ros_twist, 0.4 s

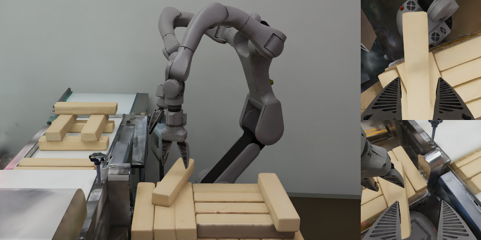R 490 122 217, 37 32 -87, 65 -76 0, 98. L 473 263 131, 0 1 -100, -76 65 1, 91. Camera 977 1682 876, -33 -88 -34, -94 35 0

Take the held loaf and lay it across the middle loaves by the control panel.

right_twist: {linear: {x: -0.049, y: 0.114, z: -0.060}, angular: {x: 0.01, y: -0.01, z: 0.23}}
right_gripper: {position: 0.099}
left_twist: {linear: {x: 0.030, y: 0.113, z: 0.078}, angular: {x: -0.01, y: 0.00, z: -0.53}}
left_gripper: {position: 0.089}
